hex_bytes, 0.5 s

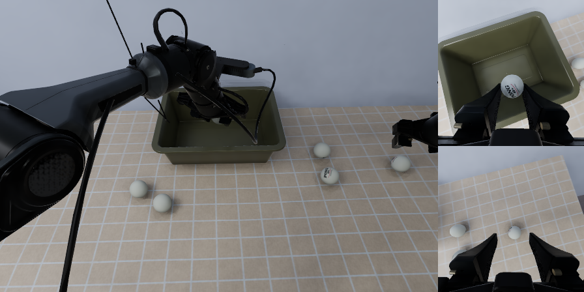R 413 426 404, 10 89 44, 98 0 -21, 66. L -10 394 465, 16 88 45, 94 0 -35, 38. Camera 519, -2 72 69, 100 2 0

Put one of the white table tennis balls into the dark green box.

7F68238BF7FA7C081057E92192EAE5739861975A7B
